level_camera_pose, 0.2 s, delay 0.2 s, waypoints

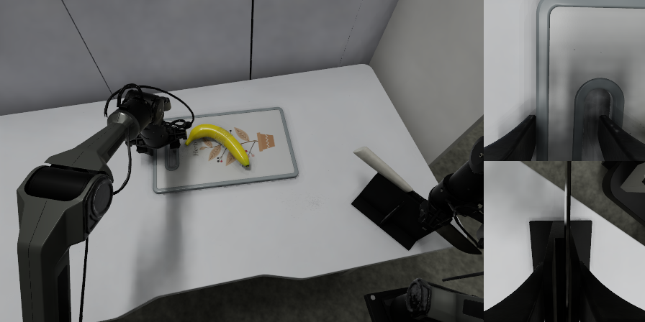R 386 603 217, 6 100 -7, -72 0 -70, 20. L -210 687 435, -4 99 16, 99 1 16, 52. Camera 700, 0 87 50, 100 0 0
R597651304506600493428500430020 L447672359496599516599501516052

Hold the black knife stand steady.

R597651304506600494429500429000 L449663358497599515599501515068
